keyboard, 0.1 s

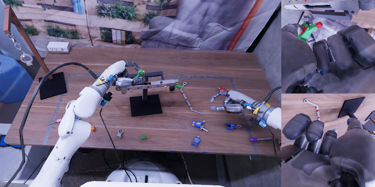R 328 697 434, -75 66 2, -23 -24 -94, 38, tips -52 -140 241, -48 -186 240, -19 -135 143, 4 -133 146, 21 -137 140. L 4 567 493, 74 66 14, -17 -1 98, 11, tips -75 156 213, -77 177 215, -35 141 113, -14 141 110, 7 145 107. Camera 881, 0 81 58, 100 0 0

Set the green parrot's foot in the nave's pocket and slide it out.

R> z2 L> d4 f3 w1 j1 x11
